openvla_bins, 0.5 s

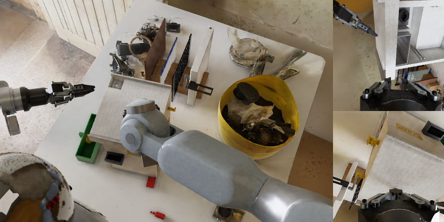R -73 -5 994, -12 -15 98, -98 17 -9, 0. L -220 -64 1046, 92 -17 34, -26 37 89, 20. Camera 1156, 0 -46 -89

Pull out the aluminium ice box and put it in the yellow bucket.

128 128 128 128 128 128 0 132 167 139 120 155 109 50
